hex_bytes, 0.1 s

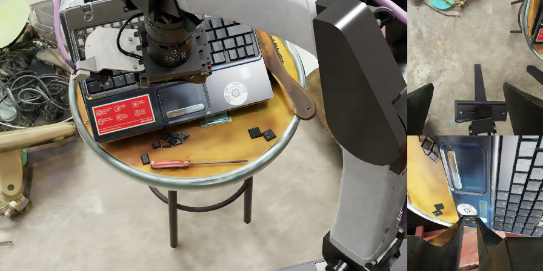R -10 601 445, -5 98 19, -19 -19 96, 15. L -359 396 323, -12 88 46, 97 0 26, 87. Camera 713, 0 87 50, 100 0 0

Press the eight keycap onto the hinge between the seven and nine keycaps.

81489A7EE7C97F97E4E71800800800800800800000
